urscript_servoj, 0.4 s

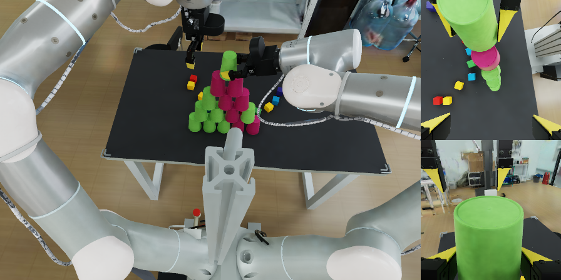R joints 46 -28 -5 117 19 77 -54, 541 32 361, 22 89 -40, 97 -25 -1, 54. L joints -39 -35 10 69 35 -12 71, 541 139 409, -2 0 -100, -98 18 2, 84. Camera -90 49 962, 50 3 -86, 6 -100 0
servoj([0.7977, -0.4932, -0.0885, 2.0441, 0.3320, 1.3365, -0.9507]) # right
rq_move(91) # right
servoj([-0.6821, -0.6152, 0.1745, 1.2030, 0.6174, -0.2127, 1.2319]) # left
rq_move(3) # left

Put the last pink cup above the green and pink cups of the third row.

servoj([0.7911, -0.4927, -0.0789, 2.0435, 0.3426, 1.3406, -0.9614]) # right
rq_move(10) # right
rq_move(0) # left
